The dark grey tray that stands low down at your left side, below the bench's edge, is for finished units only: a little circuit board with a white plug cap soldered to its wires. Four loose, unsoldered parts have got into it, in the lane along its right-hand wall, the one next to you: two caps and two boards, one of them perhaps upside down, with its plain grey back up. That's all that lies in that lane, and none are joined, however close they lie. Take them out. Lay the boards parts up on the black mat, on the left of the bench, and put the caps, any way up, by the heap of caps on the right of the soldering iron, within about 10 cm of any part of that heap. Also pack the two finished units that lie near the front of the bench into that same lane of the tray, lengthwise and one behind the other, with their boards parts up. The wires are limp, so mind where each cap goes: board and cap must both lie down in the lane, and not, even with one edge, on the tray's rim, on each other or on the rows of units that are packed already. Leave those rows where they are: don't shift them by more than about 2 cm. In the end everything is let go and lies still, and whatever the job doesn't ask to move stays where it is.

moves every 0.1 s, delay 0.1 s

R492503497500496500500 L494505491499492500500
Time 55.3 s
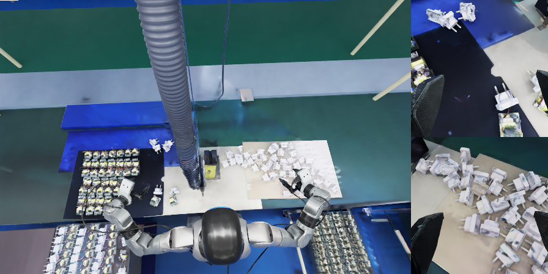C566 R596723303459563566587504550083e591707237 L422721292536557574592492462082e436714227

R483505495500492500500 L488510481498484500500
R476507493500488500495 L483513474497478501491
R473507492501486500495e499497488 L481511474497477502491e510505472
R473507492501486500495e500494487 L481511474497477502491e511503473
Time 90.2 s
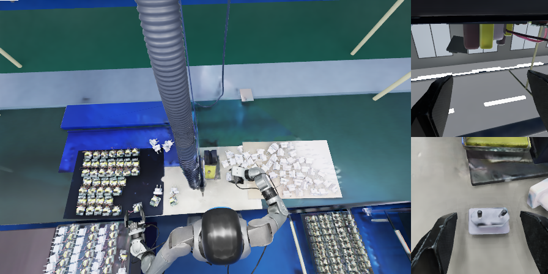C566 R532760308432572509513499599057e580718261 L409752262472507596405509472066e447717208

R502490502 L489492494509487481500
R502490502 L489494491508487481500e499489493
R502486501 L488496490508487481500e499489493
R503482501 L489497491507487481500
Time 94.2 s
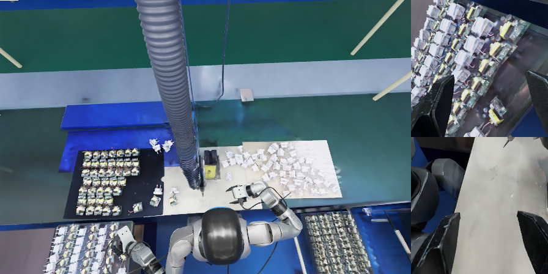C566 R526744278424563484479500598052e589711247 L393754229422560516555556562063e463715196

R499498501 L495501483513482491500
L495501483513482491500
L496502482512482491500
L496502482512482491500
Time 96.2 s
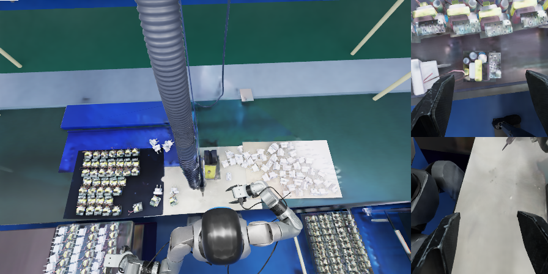C566 R526744278424563484479500598052e589711248 L393769209444583501502500600063e461724204

L496495499
L496495498
L496494498
L496494498
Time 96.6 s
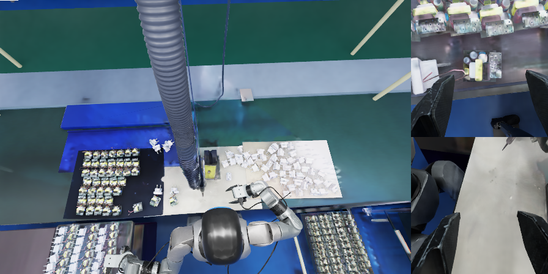C566 R526744278424563484479500598052e589711248 L393769209444583501501499600063e461724204

L496495499
L497497499
L498498499
hold
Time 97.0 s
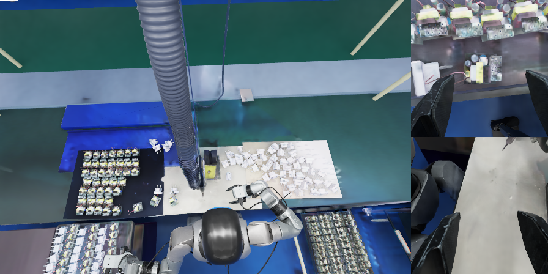C566 R526744278424563484479499598052e589711248 L393768209443582501501499600063e460724205

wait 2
L495514498
L491528497500501500500
L493531496
L497530496
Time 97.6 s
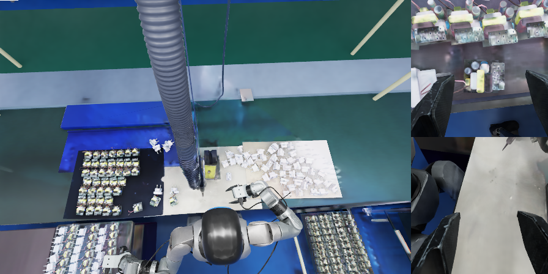C566 R526744278424563484479499598052e589711248 L390773208442582502501498600063e458725206

L497527498
L498520499499502499460
L500511498498502499460
L502505500498501499460
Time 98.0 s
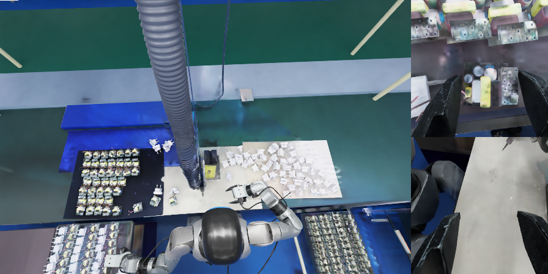C566 R526744278424563484479499598052e589711248 L388779208442581502501498600047e456725209

L503504500499501499460
L503504501499501499460
L503504501499501499460
L505490500
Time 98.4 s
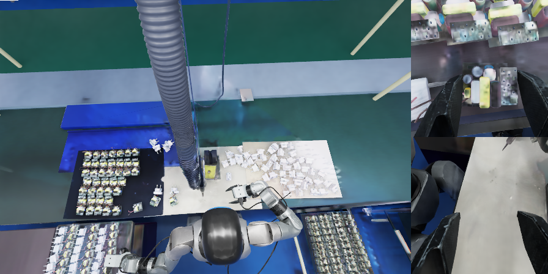C566 R526744278424563484479499598051e589711248 L388779208442581502502499600047e456725208

L507476500
L506464502
L504460503
L503474503
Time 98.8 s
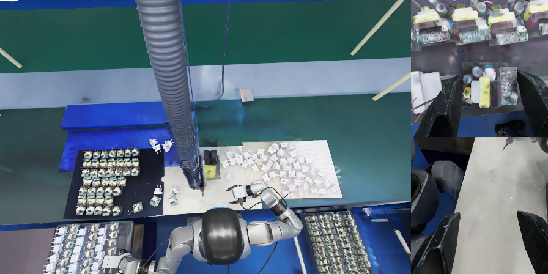C566 R526744278424563484479499598051e589711248 L390770208443582501503501600047e458724206

L502487502
L501496501
L501498500
hold
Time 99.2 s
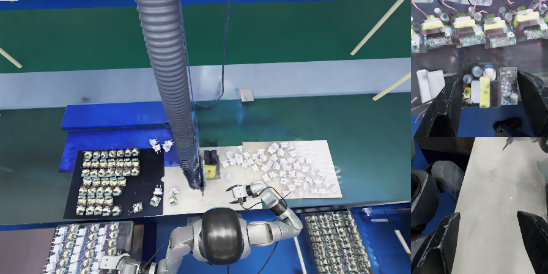C566 R526744278424563484479499598051e589711248 L390767208443582502503500600047e459723204

hold
hold
hold
hold
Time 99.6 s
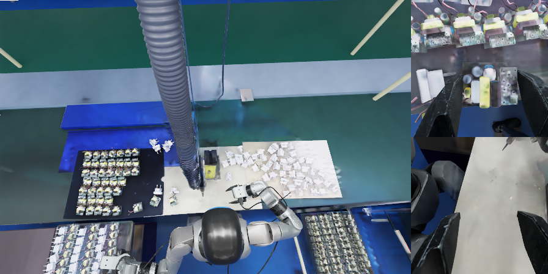C566 R526744278424563484479499598051e589711248 L391767208443582502503499600047e459723204

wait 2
L502486516501507503490
L505472532502514506490
L507461545503519509490
L508459549503520510490
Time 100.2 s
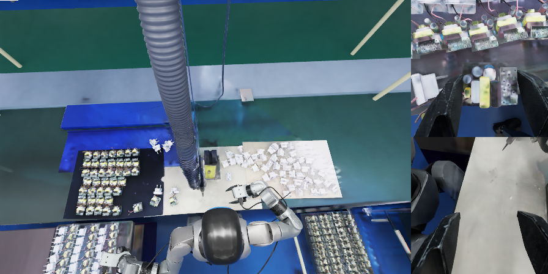C566 R526744278424563484479499598051e589711248 L392757218438577513518498598047e461723203

L509462551503520509490
L510466552503521507490
L511476548502519505490
L511483547501518503490
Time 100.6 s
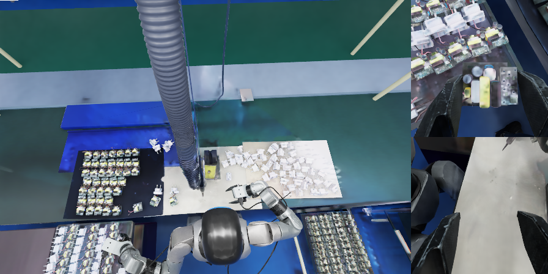C566 R526744278424563484479499598051e589711248 L395746235436571529540499592047e460722203

L511490540501515502490
L512495541500516500490
L514500541500515499490
L513501542499515499490
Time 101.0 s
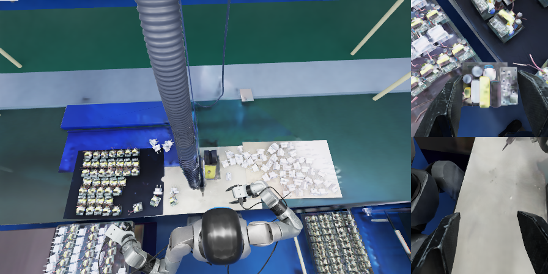C566 R526744278424563484479499598051e589711248 L398744248442571540556500583047e455722205

L514503541499515498490e485495509
L514503542499516498490e482493509
L515504542500515497490
L514505541500514497490
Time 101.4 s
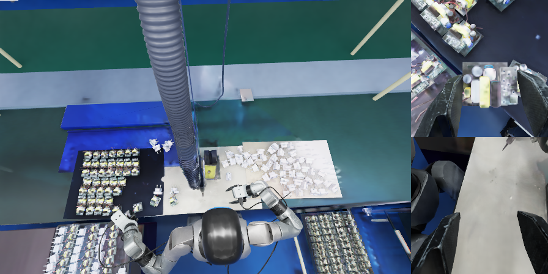C566 R526744278424563484479499598051e589711248 L402744260449572547569501573047e451721209

L514504542500515497490
L514505540499515498490
L513505540499514498490
L512505541498514499490
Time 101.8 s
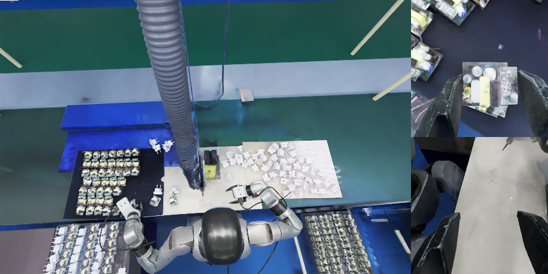C566 R526744278424563484479499598051e589711248 L406746273460574554580500560047e445719215

L511504539498514498490e482490522
L509511530496511498490e486491519
L507516522496508497490
L507518517497505496490
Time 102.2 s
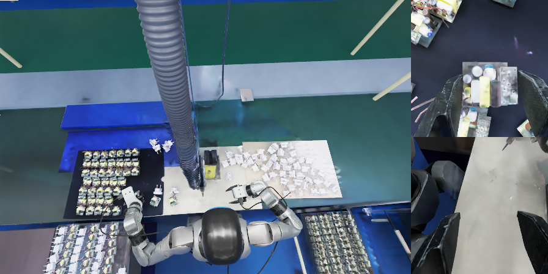C566 R526744278424563484479499598051e589711248 L409749284471578555588500547047e440717221

L503513514497504498490
L500507511498503500490
L499505509
L498505508500501501490
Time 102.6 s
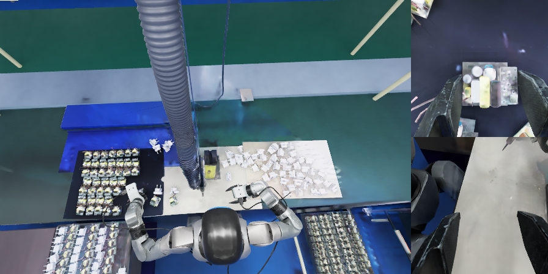C566 R526744278424563484479499598051e589711248 L411754286475581553590499544047e439717224

L498505508500501500490
L499505508
L498504508500501501490
L498502509
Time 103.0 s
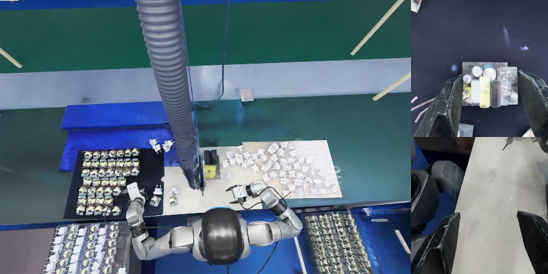C566 R526744278424563484479499598051e589711248 L411757287476582552590499543047e438717225

L498501507
L498499505
L498499504
L498499504
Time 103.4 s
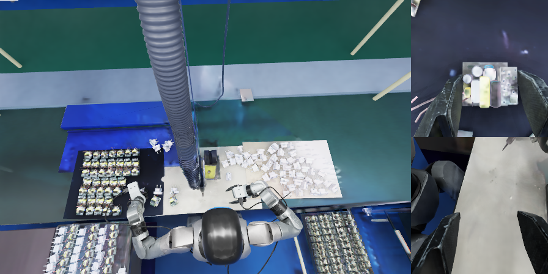C566 R526744278424563484479499598051e589711248 L411757288476582552590499543047e438717226

L498499504
L498499504
L499499503
L499499502
hold
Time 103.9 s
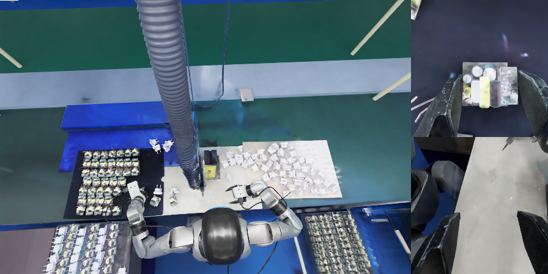C566 R526744278424563484479499598051e589711248 L410757289476582553590500543046e438718226

hold
hold
L500499500500500500524
L500499500499500500524
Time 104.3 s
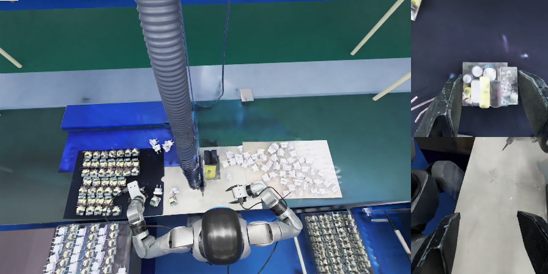C566 R526744278424563484479499598051e589711248 L410758289476582552591500543057e438717226

L500499500500500500520
hold
hold
hold
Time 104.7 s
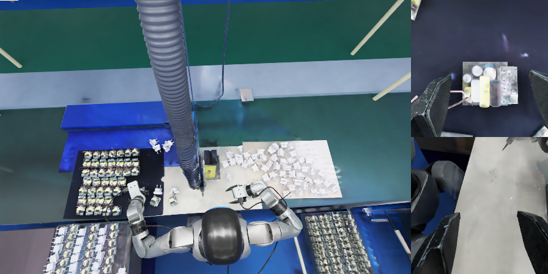C566 R526744278424563484479499598051e589711248 L410757289476582552591500542068e438717227

hold
L501494500
L501488499
L502485497
L502484497
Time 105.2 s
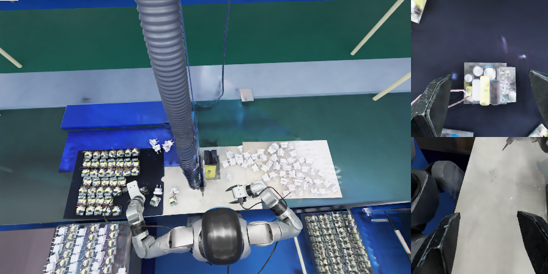C566 R526744278424563484479499598051e589711248 L410754288475582552590500543068e439718226

L506477490503494501500
L510470483507488503500
L515477481507484503494
L515483484506482504494e524526496
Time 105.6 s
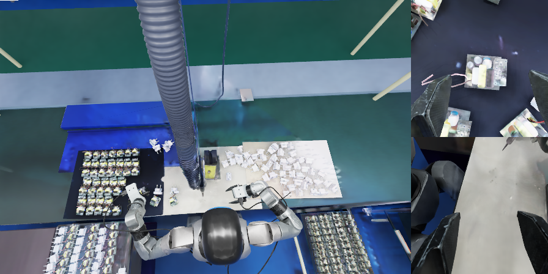C566 R526744278424563484479499598051e589711248 L413747284466578553584499554067e443722224

L518496485503482503492e524522495
L522500488503482502495
L522502491503481501494
L523504492502482500500e521512493
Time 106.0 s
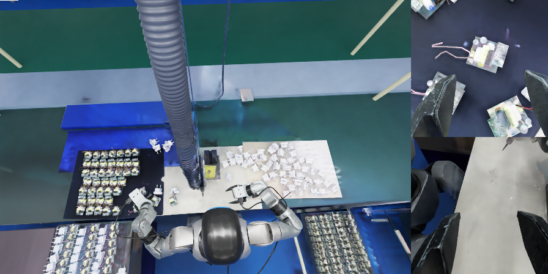C566 R526744278424563484479499598051e589711248 L419746278448574544565501576057e452730223

L517502496501490499500e509503492
L516503498500491498500
L516506499500490497500
L517507498499489497500
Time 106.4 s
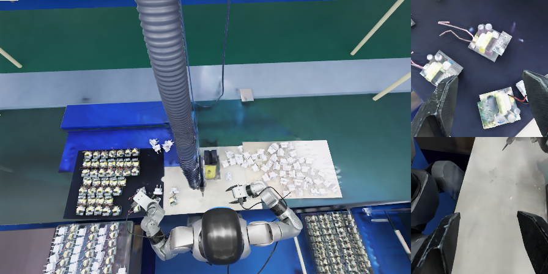C566 R526744278424563484479499598051e589711248 L423747276444574537554499584056e456732222

L512505498499494499500e505502498
L510503498499495499500e501499496
L510504499499495499500
L512505500499494498500
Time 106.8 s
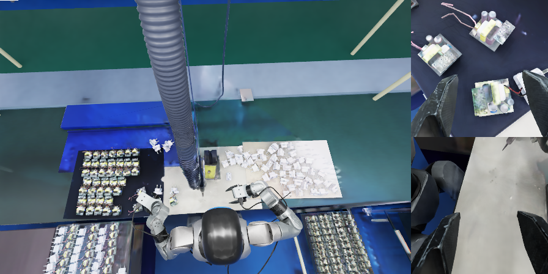C566 R526744278424563484479499598051e589711248 L426748275441575530545499589056e458733222

L512506499498494498500
L512505498499494499500
L510503500499496499500
L509503502e488491493
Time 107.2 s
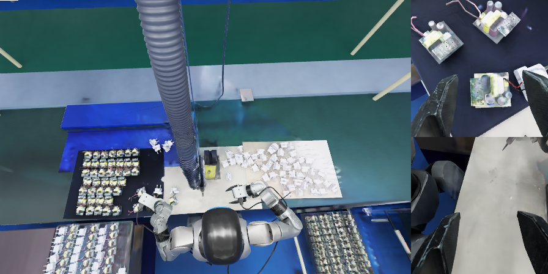C566 R526744278424563484479499598051e589711248 L427749274439575526539500592056e457732220

L506502502e495497498
L508504501499500497500e506504501
L505503500e506504501
L505503500e507505501
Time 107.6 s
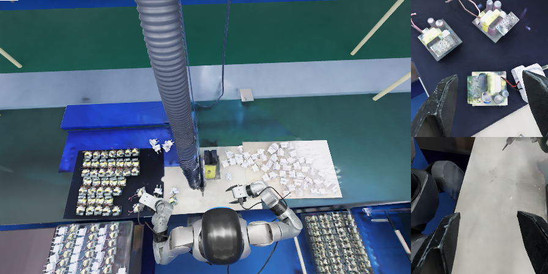C566 R526744278424563484479499598051e589711248 L428749275439575525538499593056e454730219

L504502500e508506502
L502501500e508506502
Le508506502
Le508506502
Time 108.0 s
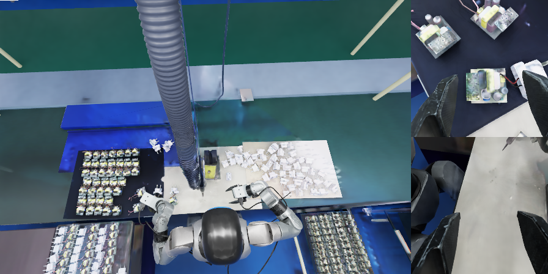C566 R526744278424563484479499598051e589711248 L429749275440576525539500592056e454729218

Le508506502
Le508506502
L502511498e502499494
L504523496e509501490
L503526496
L501522498
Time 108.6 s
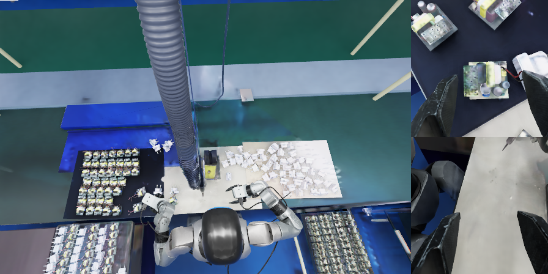C566 R526744278424563484479499598051e589711248 L431756273441577524538500592056e455730217

L499511500501500502460
L498505500500500502460
L498501500500500501460
L499501499500500501460
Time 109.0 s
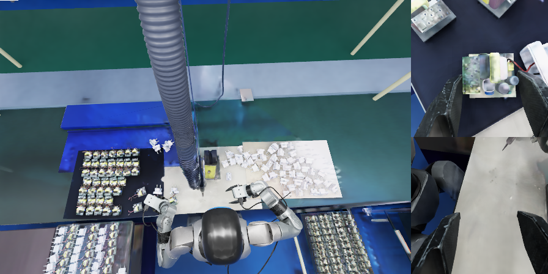C566 R526744278424563484479499598051e589711248 L431758274441576525538499592046e457730216

L499501499500500501460
L490481497
L481461494
L486465495
